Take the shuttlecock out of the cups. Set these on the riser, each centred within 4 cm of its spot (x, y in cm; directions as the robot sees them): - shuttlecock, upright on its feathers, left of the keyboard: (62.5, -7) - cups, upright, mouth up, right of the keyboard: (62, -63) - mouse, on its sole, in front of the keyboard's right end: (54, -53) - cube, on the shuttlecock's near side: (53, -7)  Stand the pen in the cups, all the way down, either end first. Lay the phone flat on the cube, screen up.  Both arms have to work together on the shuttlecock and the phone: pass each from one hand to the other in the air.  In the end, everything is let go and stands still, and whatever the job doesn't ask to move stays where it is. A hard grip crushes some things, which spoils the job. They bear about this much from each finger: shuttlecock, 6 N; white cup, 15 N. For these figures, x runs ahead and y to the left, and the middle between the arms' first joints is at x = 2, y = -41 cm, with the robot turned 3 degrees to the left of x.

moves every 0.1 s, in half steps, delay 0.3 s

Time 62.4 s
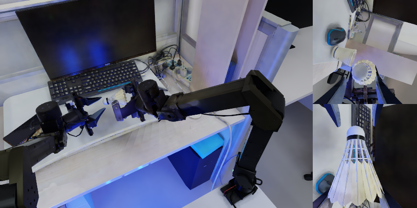C546 R471640394435536567483407533061 L453641386565511575480407530045

L502500504500500500495
L499500503500500500495
L498500501500500500495
L498500501499500498495
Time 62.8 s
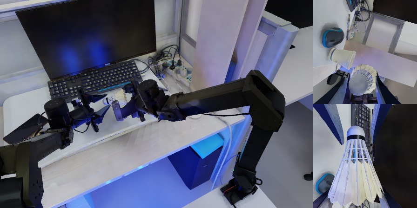C546 R471640394435536567483407533061 L456642389565511575480407530042

L500500500499500498495
L500500500500500500495
L499500498500500500495
L499500498500500500495
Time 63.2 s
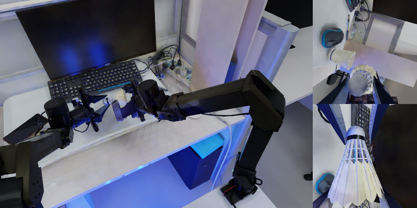C546 R471640394435536567483407533061 L456641390565511575480407530036

L499500498500500500495
L500500500500500500495
hold
hold
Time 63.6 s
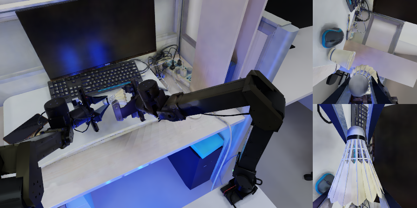C546 R471640394435536567484407533061 L456642390565511575480407531028

hold
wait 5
L498500501500500500510
L500500500500500500510
L499500498500500500507
